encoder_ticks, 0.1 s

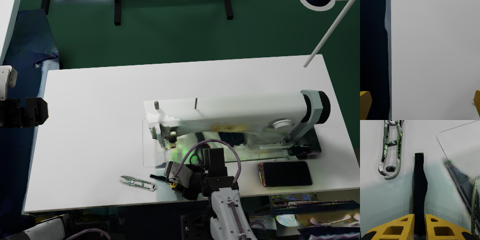R joints 1 53 9 -27 -43 -62, 143 -98 21, 23 69 -68, 94 -33 -2, 8. L joints 13 77 98 -83 7 13, 276 259 309, 48 0 -88, -2 -100 0, 94. Camera -29 -103 885, 41 -3 -91, -7 -100 0
2055,2655,2154,1739,1557,1340,8,2195,2923,3163,1098,2124,2191,94

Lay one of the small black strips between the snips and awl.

2053,2654,2155,1741,1546,1338,2,2195,2923,3163,1098,2124,2191,94
